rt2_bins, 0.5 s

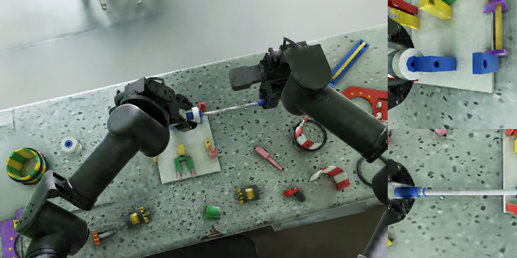R 510 -285 60, -1 2 -100, 100 5 -1, 18. L 499 -61 64, 3 -50 -87, 100 4 1, 43. Camera 148 -13 1018, 31 -5 -95, -17 -99 0

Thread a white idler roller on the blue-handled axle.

0 128 128 128 128 128 128 255 128 128 122 128 128 128 255
